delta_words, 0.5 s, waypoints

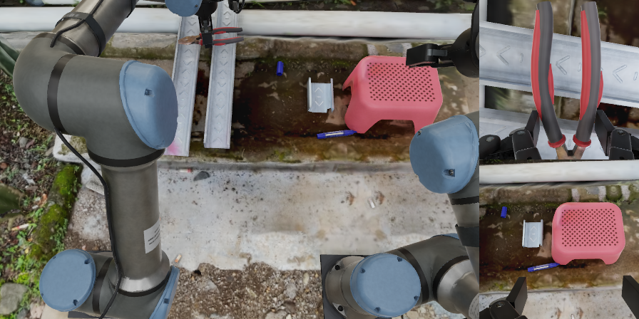R 346 562 398, 1 88 47, 100 1 -4, 88. L -103 875 714, 1 100 -4, 12 -4 -99, 54. Camera 973, -1 93 36, 100 1 0

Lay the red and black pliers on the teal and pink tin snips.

L left 162 up 13 near 103 tipnear 1 cw 3 tipleft 3 close 40
